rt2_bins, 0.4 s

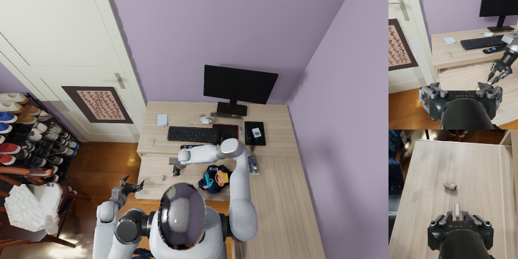R 396 142 21, -3 36 -93, 100 8 -1, 24. L 305 346 202, 80 -20 -57, -25 -97 -2, 102. Camera -100 -45 1422, 53 3 -85, 2 -100 -2

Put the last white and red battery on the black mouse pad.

0 128 129 125 127 126 130 255 128 128 128 128 128 128 0
